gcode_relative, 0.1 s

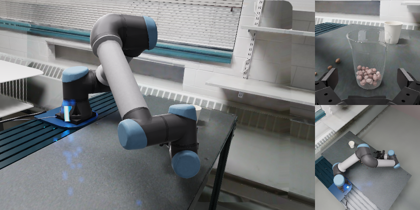R 545 -37 92, -43 87 -23, 90 44 -1, 83. Camera 820 -839 532, -39 85 -35, 89 45 9

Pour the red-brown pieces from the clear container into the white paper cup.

G91 G1 X-1.0 Y4.5 Z-3.1 A0.1 B0.1 C-0.1 S83.1
